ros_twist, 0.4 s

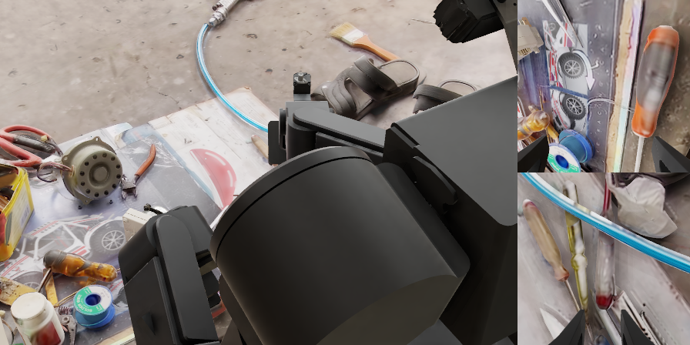R 577 -144 42, 45 -25 -86, -48 -87 0, 25. L 422 153 67, 43 2 -90, -90 -11 -43, 73. Camera -296 421 945, 65 -37 -67, -49 -87 0

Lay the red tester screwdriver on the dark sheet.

right_twist: {linear: {x: 0.001, y: -0.001, z: 0.001}, angular: {x: 0.00, y: 0.00, z: -0.01}}
right_gripper: {position: 0.024}
left_twist: {linear: {x: 0.000, y: -0.002, z: 0.002}, angular: {x: -0.02, y: -0.01, z: 0.00}}
left_gripper: {position: 0.074}
